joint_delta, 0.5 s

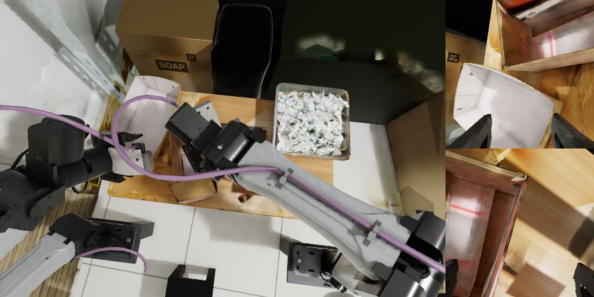R joints 58 107 87 -52 15 22, 261 21 150, 37 10 -92, 53 -84 12, 89. L joints -17 47 35 -38 13 65, 223 199 174, 53 -41 -74, -84 -17 -51, 46. Camera 102 -14 701, 26 3 -97, 11 -99 0

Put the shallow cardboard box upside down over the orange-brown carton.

R536361366673574242501 L649624585471582390489
